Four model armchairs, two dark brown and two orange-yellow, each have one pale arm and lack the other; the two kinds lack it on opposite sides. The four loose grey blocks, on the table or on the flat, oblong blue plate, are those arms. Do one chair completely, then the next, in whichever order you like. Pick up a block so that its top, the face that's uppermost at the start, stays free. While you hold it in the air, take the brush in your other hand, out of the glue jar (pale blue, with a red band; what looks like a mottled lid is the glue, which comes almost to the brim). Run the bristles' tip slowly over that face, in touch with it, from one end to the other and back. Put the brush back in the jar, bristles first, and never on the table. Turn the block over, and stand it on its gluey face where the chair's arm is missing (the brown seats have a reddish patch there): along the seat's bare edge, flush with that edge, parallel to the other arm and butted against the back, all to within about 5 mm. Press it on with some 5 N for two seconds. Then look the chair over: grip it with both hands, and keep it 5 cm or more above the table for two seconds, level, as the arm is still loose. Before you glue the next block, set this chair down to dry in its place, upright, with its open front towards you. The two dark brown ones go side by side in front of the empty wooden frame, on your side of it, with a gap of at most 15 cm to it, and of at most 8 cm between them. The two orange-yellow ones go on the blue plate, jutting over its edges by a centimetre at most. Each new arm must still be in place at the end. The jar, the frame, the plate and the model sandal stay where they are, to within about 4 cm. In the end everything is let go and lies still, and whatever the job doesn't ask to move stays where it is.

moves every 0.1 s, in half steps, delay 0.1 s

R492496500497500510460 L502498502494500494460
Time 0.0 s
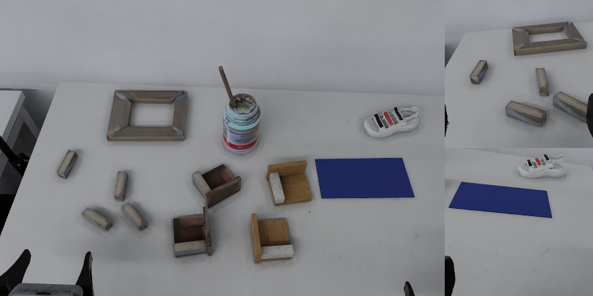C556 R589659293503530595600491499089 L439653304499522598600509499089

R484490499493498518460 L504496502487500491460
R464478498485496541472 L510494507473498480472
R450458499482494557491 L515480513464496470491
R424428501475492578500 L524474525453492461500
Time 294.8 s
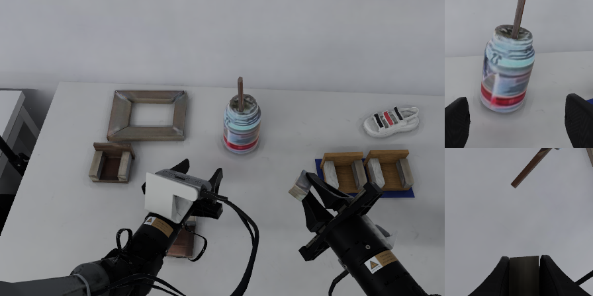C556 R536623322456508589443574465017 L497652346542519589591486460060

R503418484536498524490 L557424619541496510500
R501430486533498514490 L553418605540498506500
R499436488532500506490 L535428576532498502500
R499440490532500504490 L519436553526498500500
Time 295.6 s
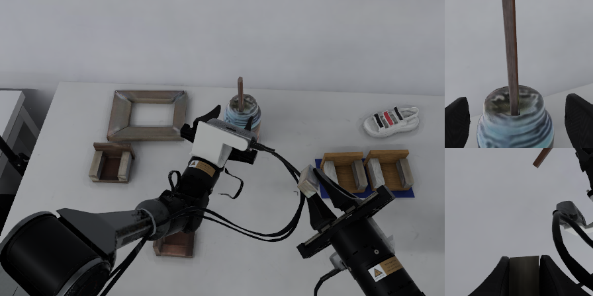C556 R536618320456498590433567469017 L511649371539507592592504461060

R502444492528500502490 L492444497514500493500
R502444492530500502490 L492444497514500493500
R502444492530500502490 L492444497514500493500
R502444492528500502490 L492444497514500493500
R502444492528500502490 L492446497512500493500
R500442492530500502490 L494456496510500493500
R500444492530500502490 L498472498506500496500
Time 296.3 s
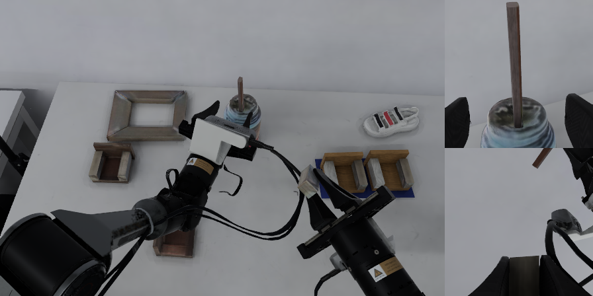C556 R537618320456498590433567469017 L510645371539503592592504461060

R500444492528500502490 L498484498
R502444492528500502490 L498484498
R500444492530500502490 L498484498
R500444492528500502490 L498486498
R502444492528500502490 L500486498
R502444492528500502490 L500484498
R500444492528500502490 L500486498
R500444492528500502490 L500486498
R502444492528500502490 L500486498
R502444492528500502490 L500486498
R502444492528500502490 L498484498
R502444492528500502490 L500486498
R502444492528500502490 L500490498
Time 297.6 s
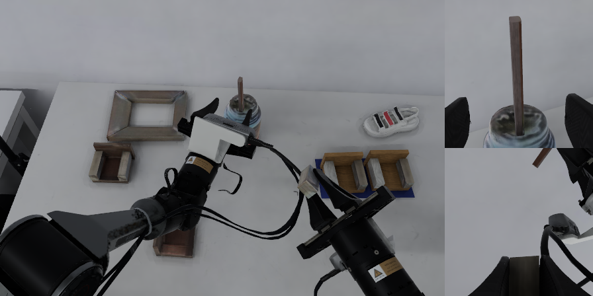C556 R536618320456497590433567469017 L510643371539502592592504461060

R502448494528500502490 L500494498
R502456494524500503490 L500494498
R502468496516500501490 L500494498
R502476498512500501490 L500494498
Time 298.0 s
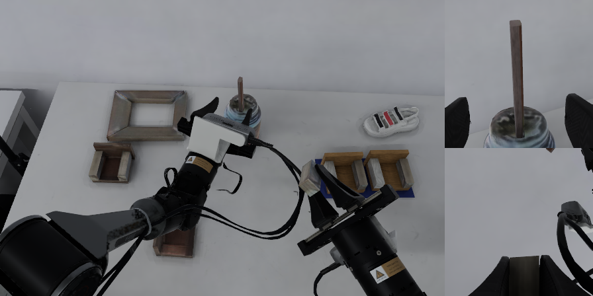C556 R536614320455491589433569474017 L510643371539501592592504461060

R504478498510502501490 L500494498
R504480500510502501490 L500494498
R504480500510502501490
R504480500510502501490
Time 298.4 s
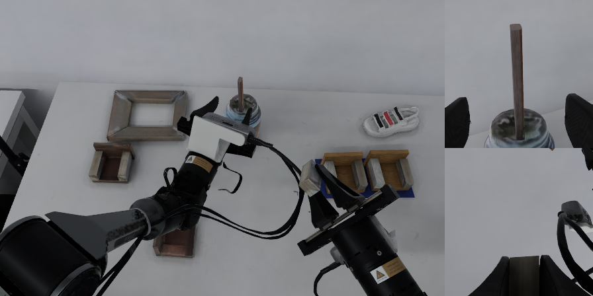C556 R536614320455490589433569474017 L510642371539501592592503461060

R504480500510502501490
R504480500510502501490
R502484500508502502490
R502488500506500502490
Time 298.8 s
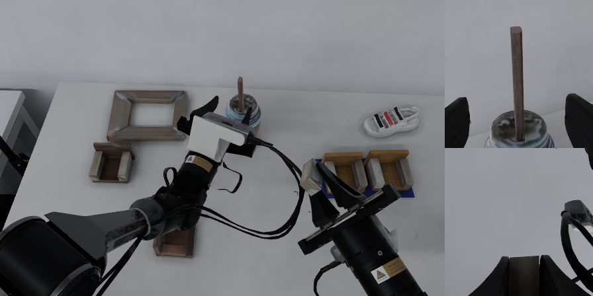C556 R536612319456488589432570476017 L510642371539501592592503461060

R500492500
R500496500
hold
hold
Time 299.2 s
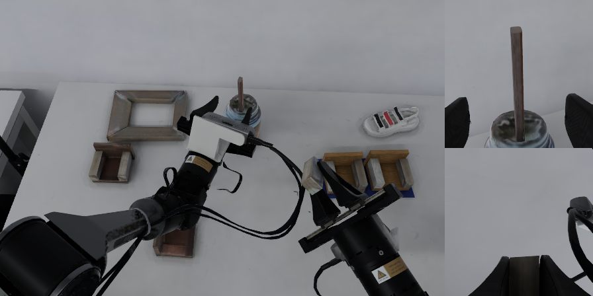C556 R536612319456487589432570477017 L510642371539501592592503461060

L504508506498498500500
L507516510494496500500
L513526521490492501500
L520540533484488503500
L524546537482490503500
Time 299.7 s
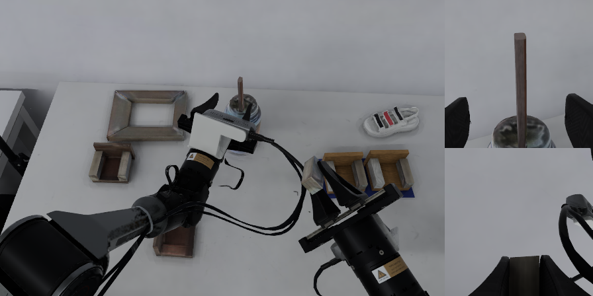C556 R536611319456487589432570477017 L511642374535501594593502465060

L524544539484492505500
L520532539488496503500
L518520537492498504500
L514516529
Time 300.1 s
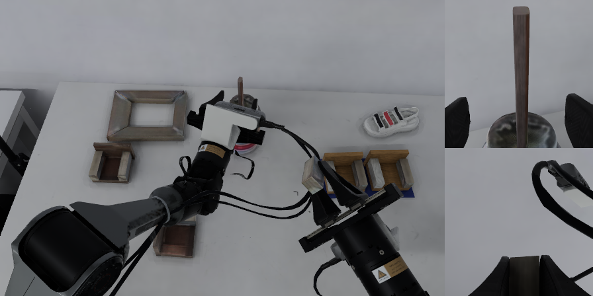C556 R537611319456486589432570477017 L514646380532507595595501468060

L511512521
L507514514
L502512508
L500512506496500500460
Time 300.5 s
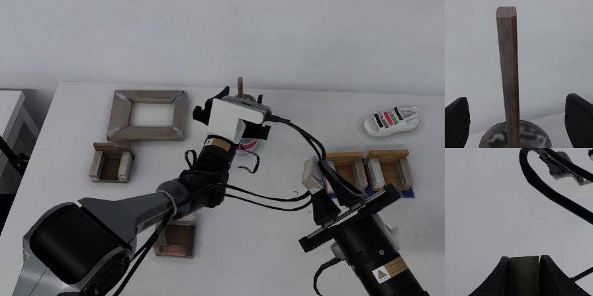C556 R537611319456486589432570477017 L515646382532507595595501468060

L500512504496500500460
L500510504496500500460
L502510504498500502474
L502510504498500502489
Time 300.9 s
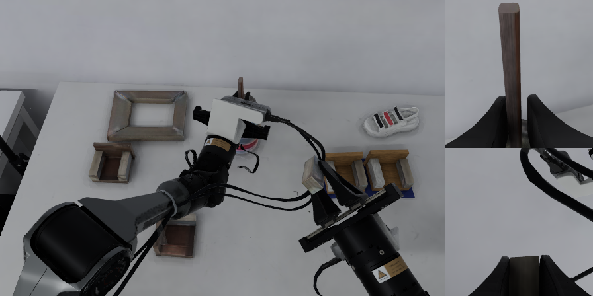C556 R537611319456486589432570477017 L515646382532507595595502468007

L502510504498500502495
L502510504496500500495
L502510504496500500495
L500494502
L498478502
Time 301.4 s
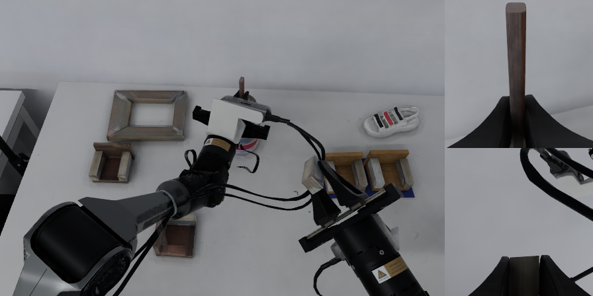C556 R537611319456486589432570477017 L515646382532507595595501468007

L500446498
L500414496
L500384496
L500370494
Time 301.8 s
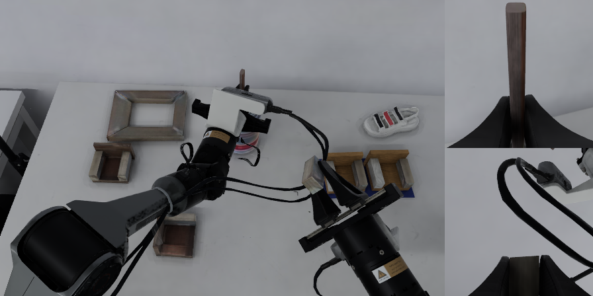C556 R537611319456486589432570477017 L515637382531509595595501469007

L503370492496506498495
L507374488492510497495
L508390475483518479495
L508402465476524461494
